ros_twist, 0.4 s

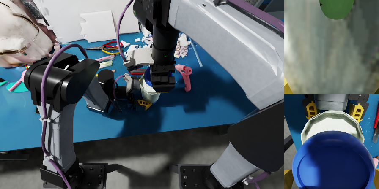R 299 -53 193, -2 -1 -100, 100 5 -2, 89. L 300 -26 46, -3 -100 -6, -100 2 2, 76. Camera 52 -5 572, 42 1 -91, 1 -100 -1

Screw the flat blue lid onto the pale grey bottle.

right_twist: {linear: {x: -0.009, y: 0.030, z: -0.038}, angular: {x: 0.04, y: -0.04, z: 0.01}}
right_gripper: {position: 0.049}
left_twist: {linear: {x: 0.000, y: 0.000, z: 0.000}, angular: {x: 0.00, y: 0.00, z: 0.00}}
left_gripper: {position: 0.036}
